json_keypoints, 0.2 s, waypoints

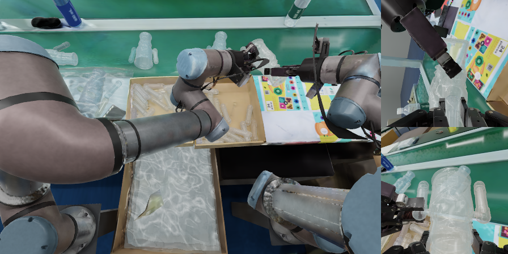R 507 -334 187, 51 53 -68, 36 -85 -39, 60. L 534 -267 206, 40 -79 -47, -30 37 -88, 24. Camera 86 -9 757, 35 -3 -94, -4 -100 2
{"right": {"points": [445.8, -397.5, 268.8, 492.5, -300.3, 202.9, 521.0, -367.8, 171.7]}, "left": {"points": [485.3, -172.3, 262.7, 527.2, -258.4, 187.1, 540.2, -274.7, 225.4]}}

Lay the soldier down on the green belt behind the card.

{"right": {"points": [446.4, -395.9, 269.5, 499.9, -314.5, 196.5, 514.4, -348.0, 180.7]}, "left": {"points": [481.2, -169.5, 262.0, 518.4, -250.2, 174.1, 539.7, -276.7, 235.5]}}
